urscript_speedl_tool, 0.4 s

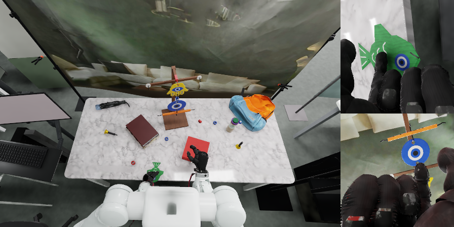R 107 1070 347, -72 31 62, -44 49 -76, 23, tips -22 -149 180, -17 -171 174, -14 -128 91, -2 -131 77, 6 -133 70. L -109 1253 237, 70 26 66, -41 91 8, 36, tips -39 140 197, -20 176 195, -29 126 96, -17 127 82, -2 122 75. Camera 1291, -1 87 49, 100 1 0

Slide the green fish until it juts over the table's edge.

speedl(in_tool([0.000, 0.000, 0.000, 0.00, 0.00, 0.00]), a=5) # right
rq_move(185) # right
set_thumb([0.000, 0.000, 0.000]) # right
set_index([-0.001, -0.002, 0.001]) # right
set_middle([0.000, 0.000, 0.000]) # right
set_ring([0.000, 0.000, 0.000]) # right
set_little([0.000, 0.000, 0.000]) # right
speedl(in_tool([-0.026, 0.014, 0.032, 0.00, 0.00, 0.00]), a=5) # left
rq_move(151) # left
set_thumb([0.000, 0.000, 0.000]) # left
set_index([0.000, 0.000, 0.000]) # left
set_middle([0.000, 0.000, 0.000]) # left
set_ring([0.000, 0.000, 0.000]) # left
set_little([0.000, 0.000, 0.000]) # left
